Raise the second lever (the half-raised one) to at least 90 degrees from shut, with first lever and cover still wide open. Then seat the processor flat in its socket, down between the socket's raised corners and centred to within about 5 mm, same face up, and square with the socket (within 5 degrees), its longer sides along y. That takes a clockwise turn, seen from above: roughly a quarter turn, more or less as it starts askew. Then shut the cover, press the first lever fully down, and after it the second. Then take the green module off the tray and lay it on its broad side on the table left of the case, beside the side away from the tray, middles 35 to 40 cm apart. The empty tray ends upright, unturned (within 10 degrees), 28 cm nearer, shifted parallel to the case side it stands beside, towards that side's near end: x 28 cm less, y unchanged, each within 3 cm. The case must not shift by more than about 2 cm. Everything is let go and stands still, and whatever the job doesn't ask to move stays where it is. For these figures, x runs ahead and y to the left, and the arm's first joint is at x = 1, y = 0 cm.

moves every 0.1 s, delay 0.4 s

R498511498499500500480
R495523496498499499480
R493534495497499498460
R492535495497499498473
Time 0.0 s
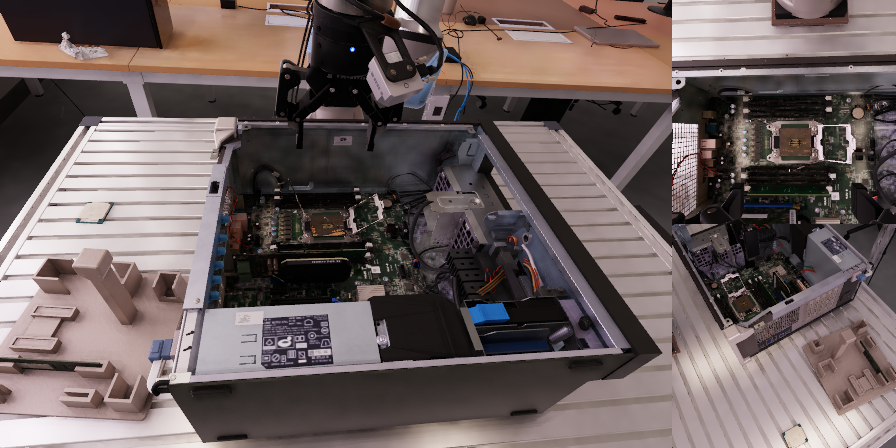C547 R503575355496600507600503508088

R492536495497499499460
R492536494498498499470
R493536495498498498460
R494536495498499498472
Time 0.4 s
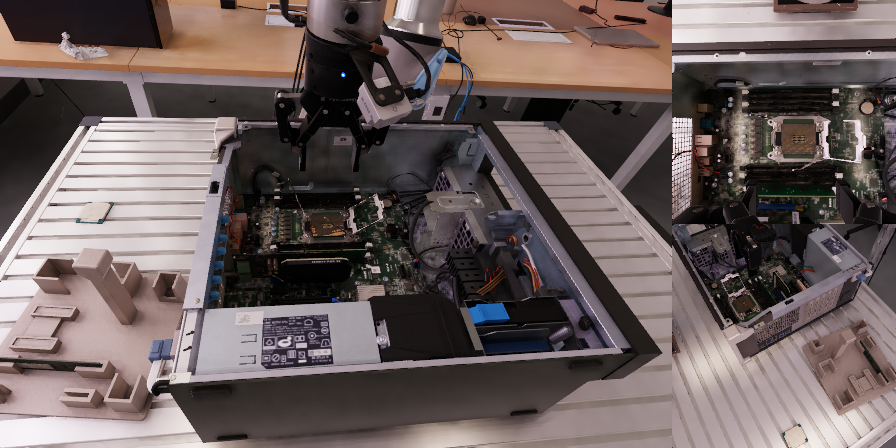C547 R501583353497600504600502509059

R496536497498500499480
R498536498499500500495
R507523501
R515510502
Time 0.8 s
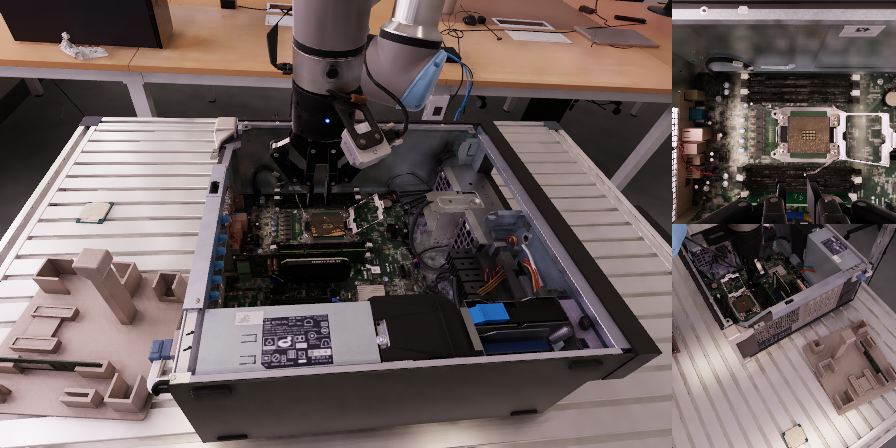C547 R498596351499600501599501511013

R524495503
R526489503
R528488503
R528491502
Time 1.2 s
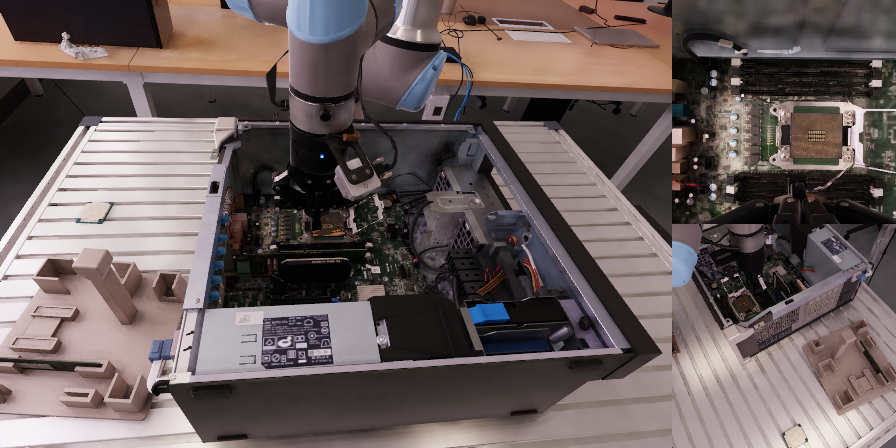C547 R499607351500600500599501511000

R526496502
R523498502
R513500501
R505500500
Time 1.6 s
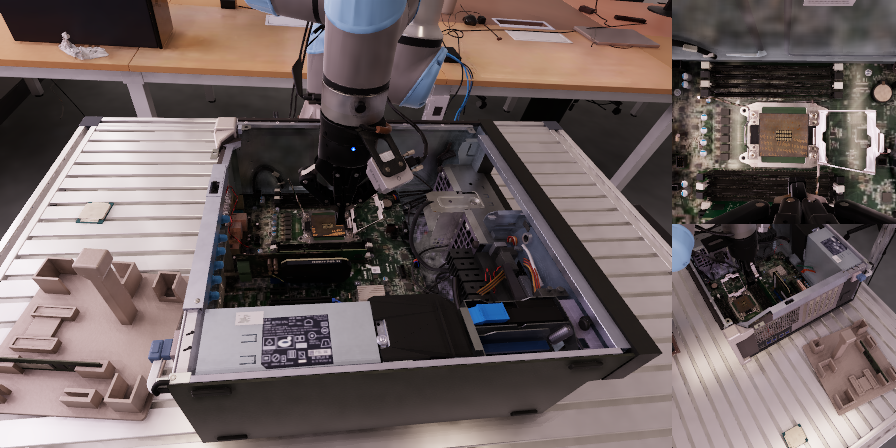C547 R508604352500600500599500511000

hold
hold
hold
hold
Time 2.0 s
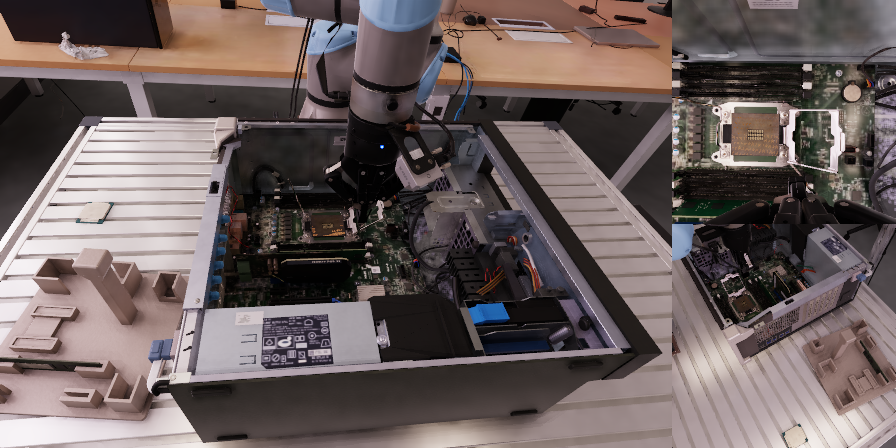C547 R515603353500600500599501511000

R495486500
R490473500
R479451501500500500514
R472441501500500500506
R456440503500500500514
R446449505500501500500
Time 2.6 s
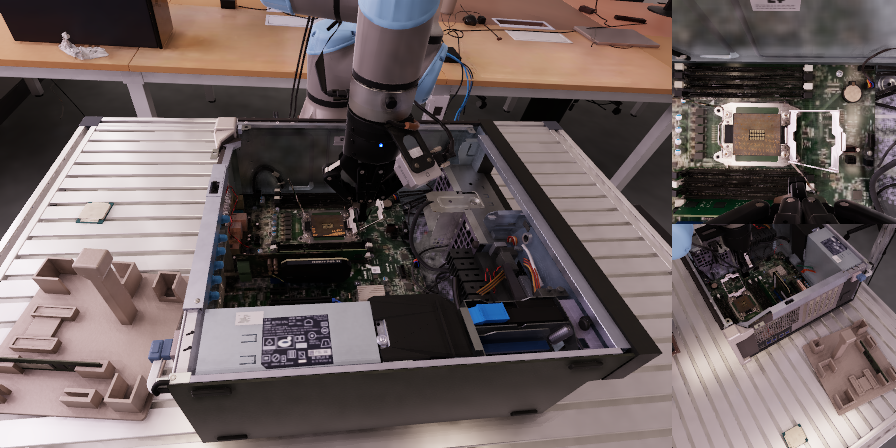C547 R514601353500600500599500511000

R433469508500502500518
R428482509499503500512
R425495511500503500521
R425496510500502500511
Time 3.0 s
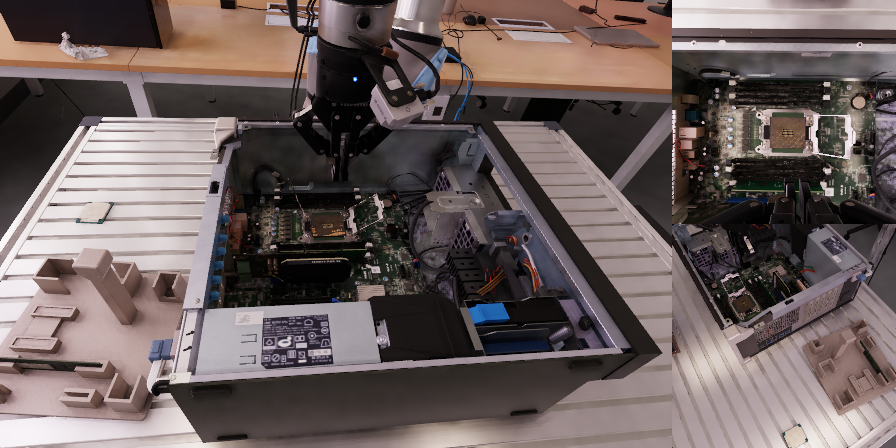C547 R503581353500600500599500511011

R425499510500502500521
R423500510500502500512
R424502510500503500521
R424504510500503500511
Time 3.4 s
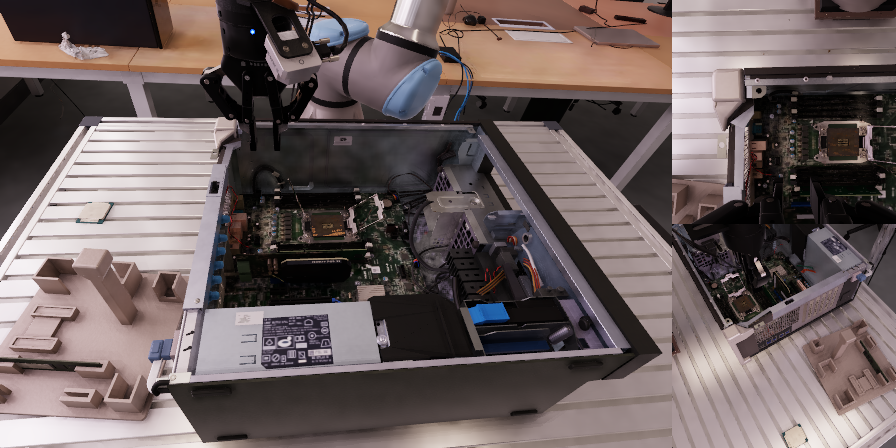C547 R476575357500600500600500507030

R427515510500502500516
R429525510500502500507
R438541508500501500506
R444549507
